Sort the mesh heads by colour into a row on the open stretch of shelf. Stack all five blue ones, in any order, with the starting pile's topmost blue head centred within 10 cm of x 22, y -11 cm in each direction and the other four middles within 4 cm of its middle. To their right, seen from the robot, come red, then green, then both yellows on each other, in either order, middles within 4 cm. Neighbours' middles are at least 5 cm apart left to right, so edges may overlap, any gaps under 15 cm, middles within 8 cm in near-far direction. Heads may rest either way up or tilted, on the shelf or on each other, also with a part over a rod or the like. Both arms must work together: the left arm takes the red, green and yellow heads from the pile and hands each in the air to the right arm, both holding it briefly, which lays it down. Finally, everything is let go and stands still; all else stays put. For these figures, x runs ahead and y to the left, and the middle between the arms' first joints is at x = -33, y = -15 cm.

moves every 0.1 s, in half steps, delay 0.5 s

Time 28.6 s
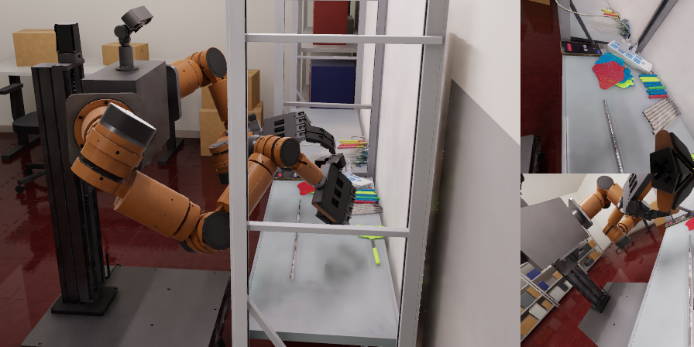C521 R542669665440500580481403485116e471665579 L541667721554581521577442527108e475675803

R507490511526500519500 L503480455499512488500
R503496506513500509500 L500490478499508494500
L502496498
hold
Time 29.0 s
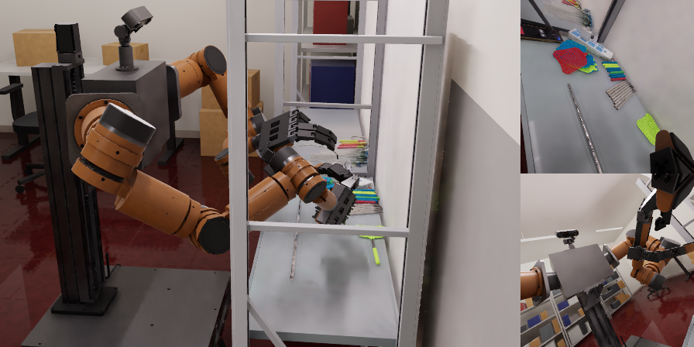C521 R544665670444453569507415448116e470666581 L541660701569572505571431514108e481671801

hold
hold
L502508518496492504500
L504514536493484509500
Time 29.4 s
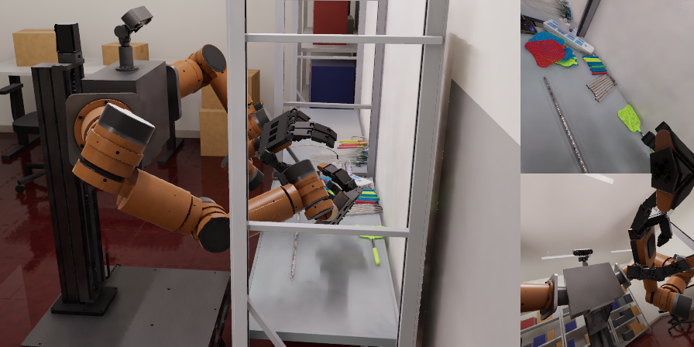C521 R545664671448441562514422438116e471666583 L542658696573568500567427510108e483668798

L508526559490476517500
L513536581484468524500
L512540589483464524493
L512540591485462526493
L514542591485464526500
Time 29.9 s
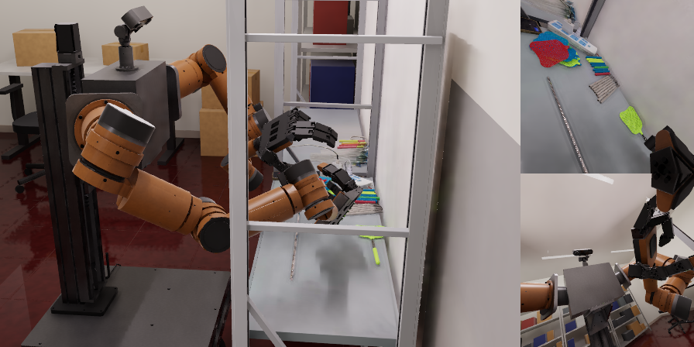C521 R545664671448441562514422438116e471666583 L542659700571570503569429517108e481670798

L514542591483464524500
L514546589483464524500
L514550587484464524500
L514552589484464524500
